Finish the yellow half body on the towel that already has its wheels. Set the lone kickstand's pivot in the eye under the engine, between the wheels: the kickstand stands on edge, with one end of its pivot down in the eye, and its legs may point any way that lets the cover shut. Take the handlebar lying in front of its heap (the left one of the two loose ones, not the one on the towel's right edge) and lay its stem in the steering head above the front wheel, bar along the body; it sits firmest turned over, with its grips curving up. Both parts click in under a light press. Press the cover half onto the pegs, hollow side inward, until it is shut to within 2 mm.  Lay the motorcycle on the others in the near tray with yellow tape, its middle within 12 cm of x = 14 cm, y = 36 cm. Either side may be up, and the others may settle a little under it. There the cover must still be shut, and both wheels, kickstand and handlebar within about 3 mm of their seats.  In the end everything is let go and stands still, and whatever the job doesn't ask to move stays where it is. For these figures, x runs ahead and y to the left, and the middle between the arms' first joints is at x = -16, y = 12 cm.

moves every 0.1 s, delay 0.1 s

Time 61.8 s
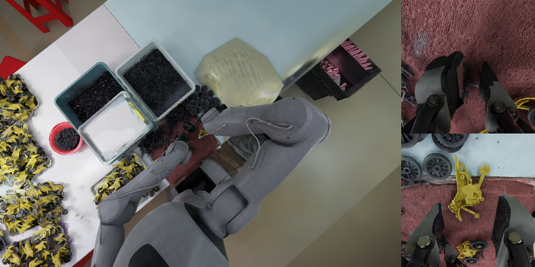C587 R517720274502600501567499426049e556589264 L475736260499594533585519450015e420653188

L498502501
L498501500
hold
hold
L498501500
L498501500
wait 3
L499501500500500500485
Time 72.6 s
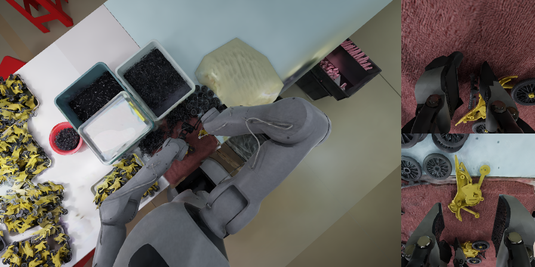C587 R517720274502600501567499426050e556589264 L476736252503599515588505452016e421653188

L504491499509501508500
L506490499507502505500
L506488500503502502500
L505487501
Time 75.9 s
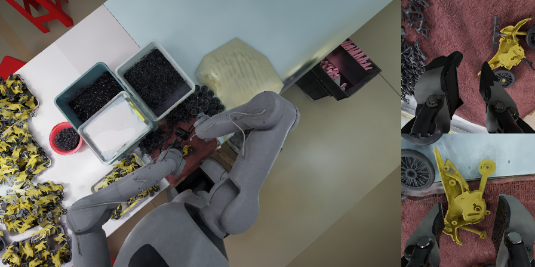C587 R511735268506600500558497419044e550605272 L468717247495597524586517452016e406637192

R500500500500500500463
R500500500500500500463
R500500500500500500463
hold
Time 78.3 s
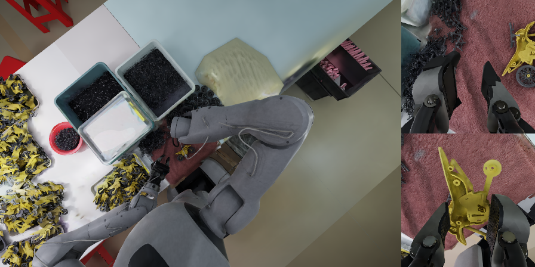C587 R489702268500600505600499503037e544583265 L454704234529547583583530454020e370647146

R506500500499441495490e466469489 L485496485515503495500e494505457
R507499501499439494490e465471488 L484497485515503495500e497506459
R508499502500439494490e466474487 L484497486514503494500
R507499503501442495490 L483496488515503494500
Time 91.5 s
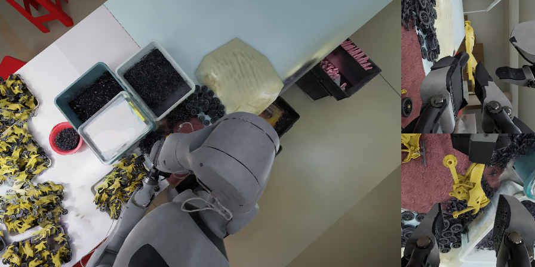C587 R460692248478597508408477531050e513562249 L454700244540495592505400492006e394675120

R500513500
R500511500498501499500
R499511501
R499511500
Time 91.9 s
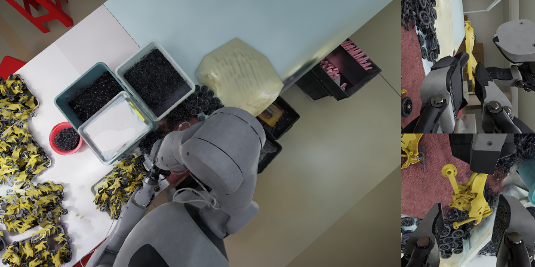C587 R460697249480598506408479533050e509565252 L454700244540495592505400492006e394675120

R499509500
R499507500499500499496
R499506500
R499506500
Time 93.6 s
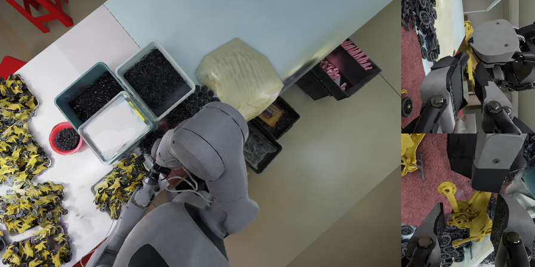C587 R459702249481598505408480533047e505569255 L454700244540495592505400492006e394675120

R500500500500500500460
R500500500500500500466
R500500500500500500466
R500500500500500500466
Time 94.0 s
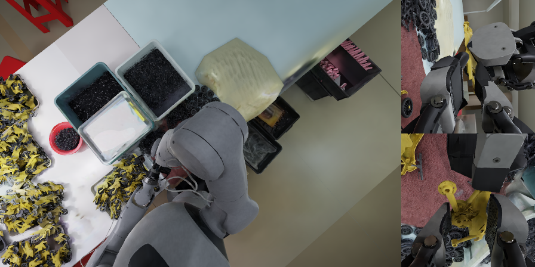C587 R458702249481598505408480533035e505569255 L454700244540495592505400492006e394675120

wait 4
L501501500500500500514
L501501500500500500506
hold
hold
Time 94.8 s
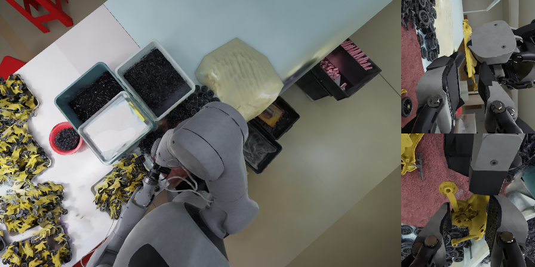C587 R458702249481598505408480533034e505569255 L455700244540495591505400492013e394675120

hold
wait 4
L499501498
L498501496
L497501494
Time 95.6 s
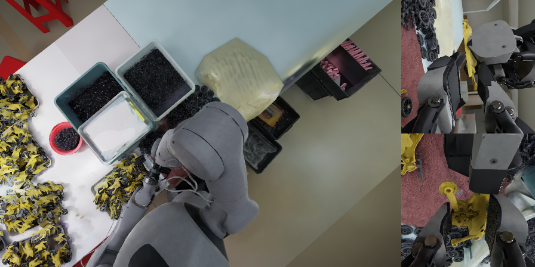C587 R458702249481598505408480533034e505569255 L454700243540495592505400492012e394675120

L495501492
L495501489500500500506
L494501487500500500506
L493501485500500500510
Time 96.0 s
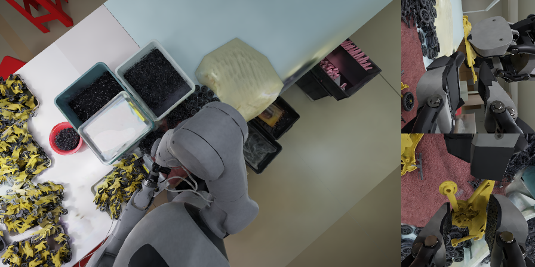C587 R458702249481598505408480533034e505569255 L453700240540494592505400492015e393674117

L492501484500500500507
L486501478499500500515
L482499472499500500512
L479497469499500501520
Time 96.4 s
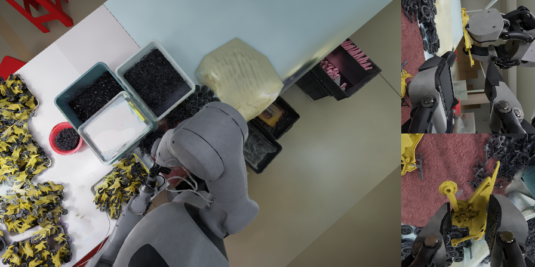C587 R458702249481598505408480533034e505569255 L448700231540494591505400492032e389669110

L478495470499500500515e491480471
L479495473500500500508e493481474
R504507496500504500490 L479496472500499500515
R508513493500509499490 L479495471499499500514
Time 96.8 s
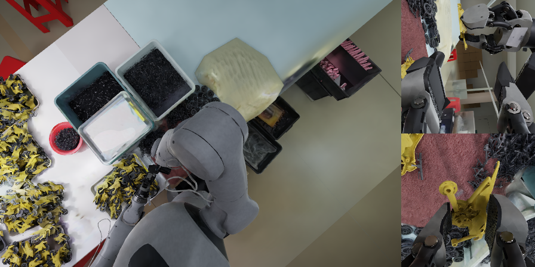C587 R458703249480598506408479534034e504570255 L441697221540494591505400491049e386662101

R513515489500510498490 L478495472499500501508
R514518487500512499490 L487497484508499519500
R516522485500515498490 L495501495515498537500
R518523483499516497490 L500500500518497541500
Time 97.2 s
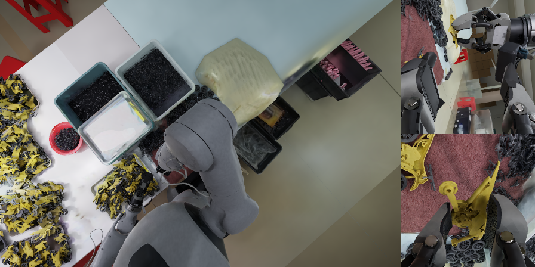C587 R462709246482598511416479550034e501575258 L435696212540495591525404484059e383655094

R518523483499515498490 L499498500519497541500e510504492
R518523483499515498490 L500498500519498541500e510504492
R518524483499515497490 L498499501519497541500
R518523483500515498490 L489496496507501528509
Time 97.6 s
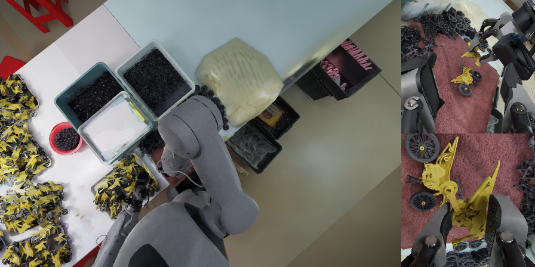C587 R469718241487598514430480568034e495585263 L435697212540495591576446464059e385655092

R517523483500516498490 L480493491495504516509
R512514488499509498490 L473492490492504515515
R505505494 L474491491492504515510
L474491491491505515515
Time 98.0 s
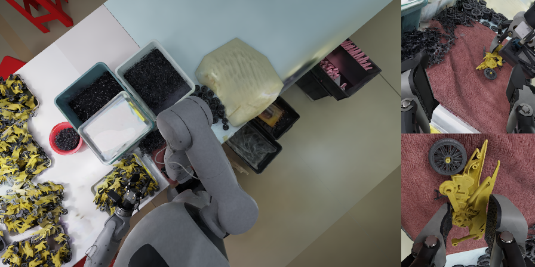C587 R474725236491598516442482579034e491595266 L426695208545513588586467461076e379642088

L473490491492505515510
L474490490492505515514
L474491489492505515510
L474490490492505514515
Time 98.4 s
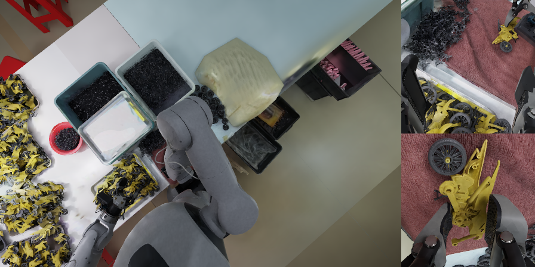C587 R474725236491598516442482579034e491596266 L417692204547532582588478458091e375628087

L474491491492504514510
L484493495496502509506
L487494495496502508510
L485495493494503509509
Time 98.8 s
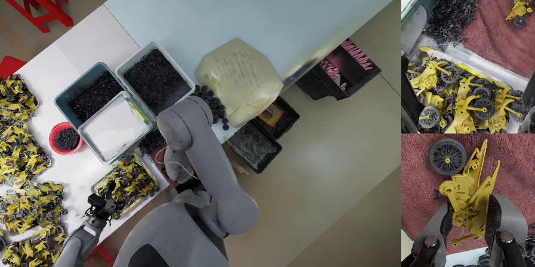C587 R474725236491598516442482579034e492596266 L409690200545547576589488455104e374617086

L483493495495503509506
L490495498498502505500
L492496498498501504509
L492497497497501505509
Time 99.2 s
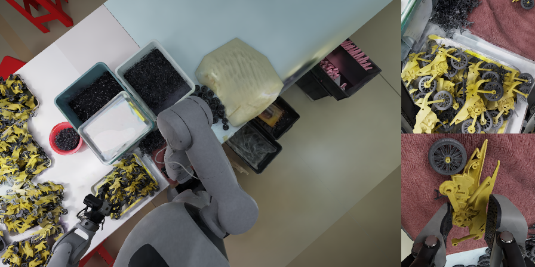C587 R474725236491598516442482579033e492596266 L404688198543556571588494453113e374612085

L492496497498502505506
L493497498498502504500
L493498498498501504500
L493497498498500503500
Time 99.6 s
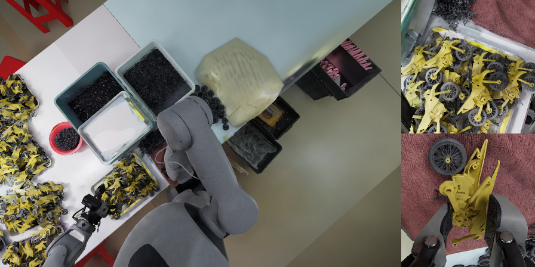C587 R474725236491598516442482579033e492596266 L401688197541561568587498450120e375610085

L494497497498501503500
L494497498498501504500
L496498499
L499498500
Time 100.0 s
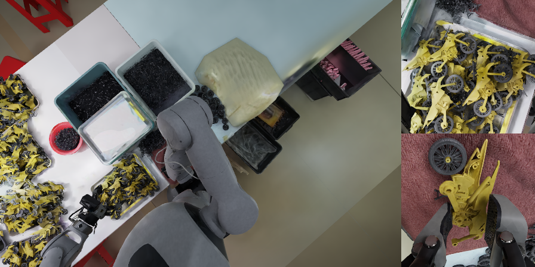C587 R474725236491598516442482579033e491596266 L400687196539564566586499450120e375608085

hold
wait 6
R499508500500500497490 L485498497500499500500
R497516501500500495490 L470497494499497500500
R497512501500500497490 L476499496
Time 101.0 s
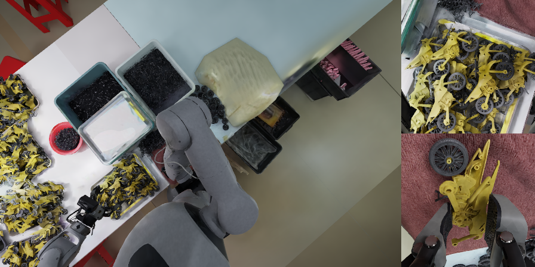C587 R474727236494598516442483579033e491597266 L396686195538564566587499450120e376607084

R499507500 L480498496
R500506500499500499490 L479497495500499500500
R499506501 L475498495499497502500
R499504501 L487499497
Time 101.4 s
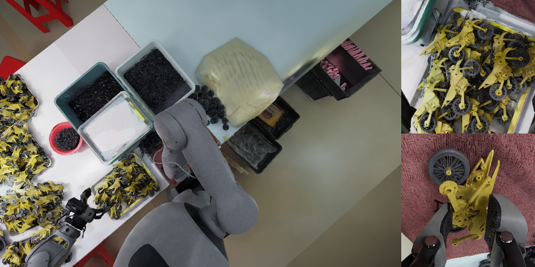C587 R473730236496599516441485580033e488600266 L387685193536565567588500453120e376604084

R500502500 L490499498
R500502500 L489499498500499500500
R500502501 L488498498
R499502501 L491499497
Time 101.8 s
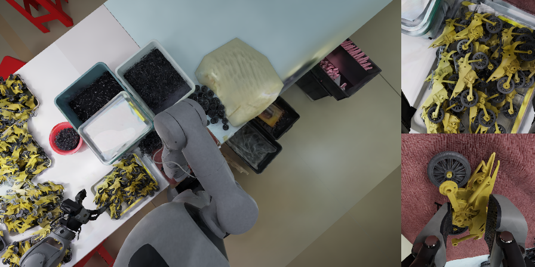C587 R473731236496599515441486580033e488601266 L382685192534566567589500455120e377602084

R499502501 L492499498
L493500498499499500500
L494499499
R499501502 L494499499
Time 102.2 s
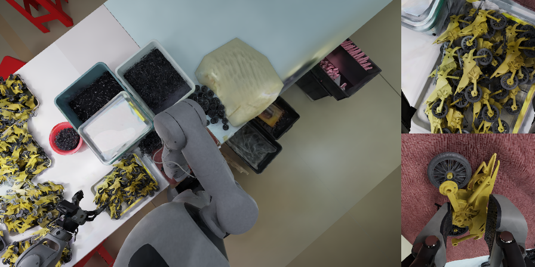C587 R473731236496599515441485580033e488601266 L379684191533567567590500455120e377602084

L494499498
L496500499
L498500499
hold
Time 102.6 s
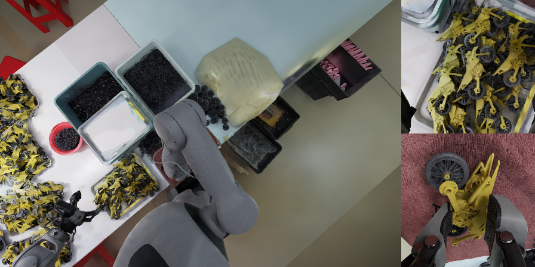C587 R473731237496599516441485580033e487601266 L377684191533567567590500456120e377601084

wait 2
R500502499501500499490 L487499495500494500500
R500503499 L473497490501488500500
R500502499 L467498486500485500500
R500502500501501499490 L468498485500485500500
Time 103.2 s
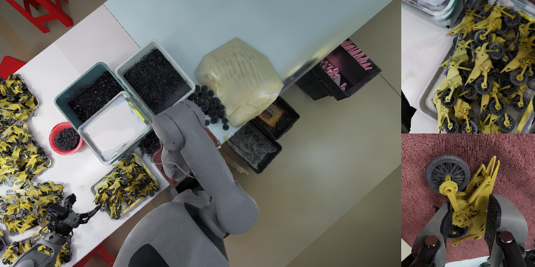C587 R473732236497599516441485579033e487602265 L370683189526566571594500466120e379597083

R500503500 L468498485500486500500
R500503499 L468498485500486500500
R500503500 L468498486500485500500
R501503500 L468498486500485500500
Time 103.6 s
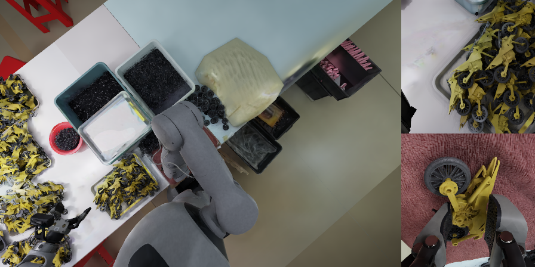C587 R473733236498598517441485580033e486603265 L357681183510565575599500486120e382590083

R500502500 L481499491500492500500
R500502500 L484499492500493500500
R500503500 L481498492500491499500
R500503500 L480498491500491500500
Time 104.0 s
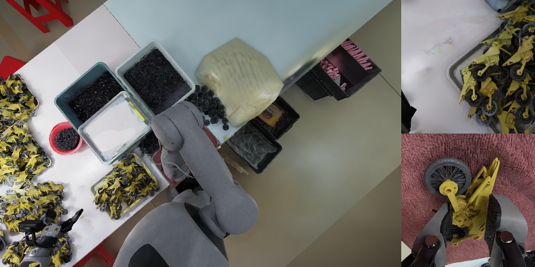C587 R473734236498598517441485580033e486604265 L348680180500565576600500501120e383588082

R500502500 L489500494500495500500
R500502500 L491500495500496500500
Re495498496 L489499495500495500500
Re495498496 L489499495500495500500
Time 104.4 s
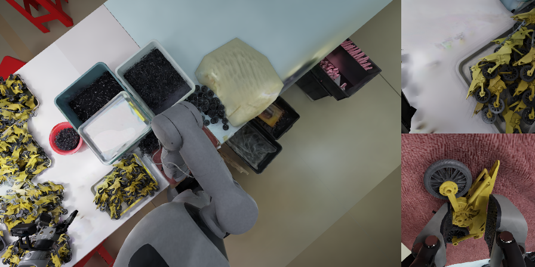C587 R473734236498598517442485580033e485604265 L343680178493564576600500509120e384587082

R500502500 L492500496500496500500
L493501496
L494501497500497500500
R501502500 L495500497500497499500
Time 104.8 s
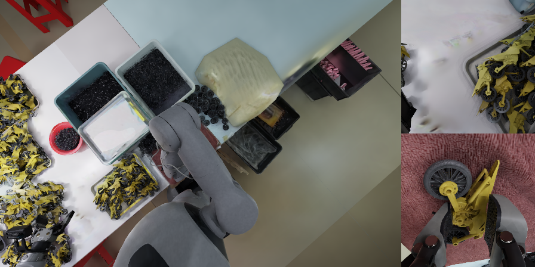C587 R473734236498598518441485579033e484604264 L339679176489564576599501514120e385586082

R501502500 L496500497500498499500
R501502500 L495500497500498500500
R501502500 L497501498
R501502500 L498501499
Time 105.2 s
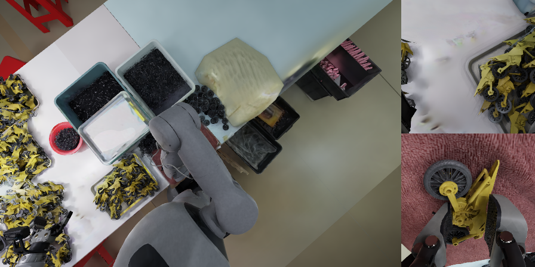C587 R473734236498598517441485580033e484604264 L338679176488564576599500516120e385586082

R501502500
R501502500
R501502500
R501502500
R501502500
R501502500
R501502500
R501502500
R501502500
R501502500
R501502500
R500496500
R500490500
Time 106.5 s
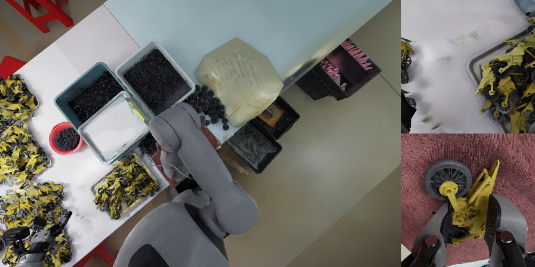C587 R473734236498598517441485579033e485602264 L338679175487564576599500517120e385586082

R494480500
R488473500
R479468500
R475465500
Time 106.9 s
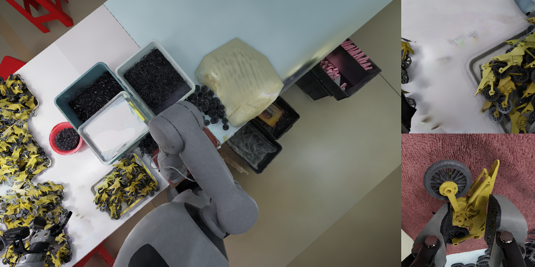C587 R470725236499599517441486580033e486596263 L338679175487564576599500517120e385586082

R469471496500497502490
R466479492500494503490
R469485491500493502490e489488486
R469491489500492501490e485492484
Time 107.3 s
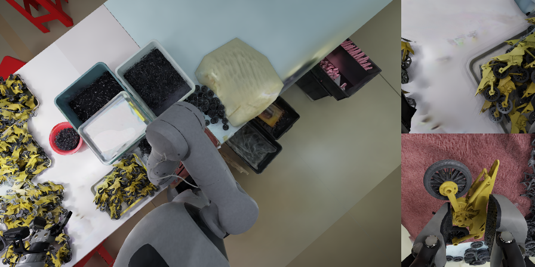C587 R459717234496599516437485576033e487589260 L338679175487564576599500517120e385586082

R466494487500490502490
R465495485500490502490
R478497490500494501490
R478498489500493501490
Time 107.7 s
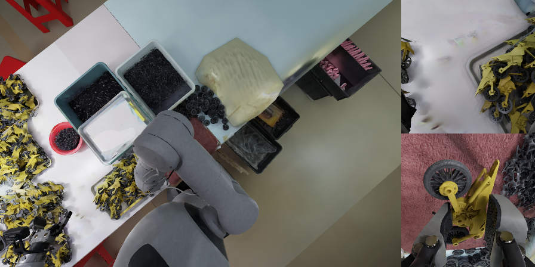C587 R446714228492599515428484568033e480588254 L338679175487564576599500517120e385586082

R472498487500491501490
R465496484500490502490
R478497490500493501490
R478497489500493501490
